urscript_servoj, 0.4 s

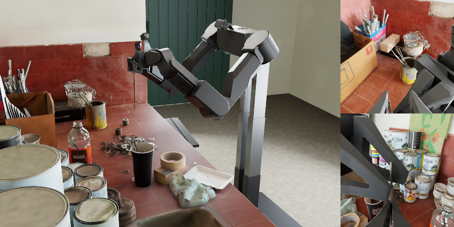R joints -44 5 21 -84 -43 28 40, 670 45 393, 51 86 -1, 86 -51 0, 3. L joints 52 -13 -14 85 61 -32 -66, 667 47 433, 45 -86 -24, -89 -46 0, 23. Torso joints 0. Base. Camera 1151 1646 792, -35 -87 -34, -93 38 0
servoj([-0.7748, 0.0850, 0.3690, -1.4710, -0.7462, 0.4925, 0.6914]) # right
rq_move(249) # right
servoj([0.9085, -0.2263, -0.2466, 1.4784, 1.0569, -0.5621, -1.1566]) # left
rq_move(196) # left
set_torso([0.000])
set_base([0.000, 0.000, 0.0000])

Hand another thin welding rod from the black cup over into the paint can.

servoj([-0.7696, 0.1064, 0.3517, -1.4826, -0.7462, 0.4796, 0.6909]) # right
rq_move(255) # right
servoj([0.8828, -0.2774, -0.2219, 1.5258, 1.1383, -0.5643, -1.1970]) # left
rq_move(194) # left
set_base([0.000, 0.000, -0.0002])
